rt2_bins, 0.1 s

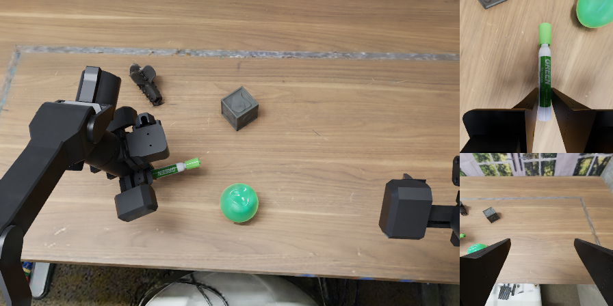R 356 -249 274, 75 0 -66, 0 -100 0, 86. L 447 159 61, 15 -33 -93, -95 -31 -4, 14. Camera 151 0 758, 44 2 -90, 4 -100 -1

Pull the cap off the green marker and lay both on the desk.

0 128 128 128 128 128 128 0 127 130 131 128 126 113 255
